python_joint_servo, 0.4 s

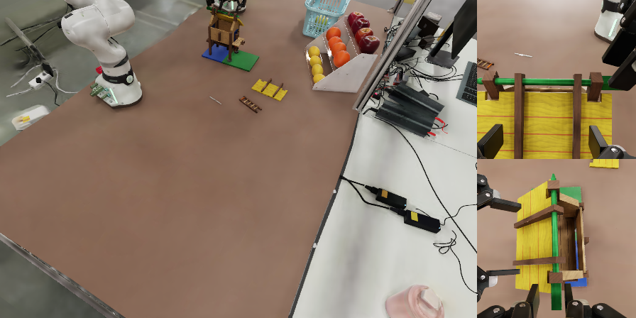R joints -16 -61 80 -119 49 111 44, 125 14 265, 30 3 -95, 7 -100 -1, 28. L joints -6 -29 -63 -158 -123 142 120, 193 68 215, 8 -79 -61, -100 -9 -1, 89. Camera 861 -1141 862, -23 53 -82, 88 47 6
right.servo_j([-0.275, -1.071, 1.404, -2.082, 0.850, 1.935, 0.761])
right.gripper.move(0.028)
left.servo_j([-0.105, -0.513, -1.101, -2.760, -2.152, 2.483, 2.087])
left.gripper.move(0.089)

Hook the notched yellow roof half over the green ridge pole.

right.servo_j([-0.235, -1.071, 1.368, -2.081, 0.838, 1.890, 0.783])
left.servo_j([-0.178, -0.595, -1.028, -2.818, -2.128, 2.440, 2.045])
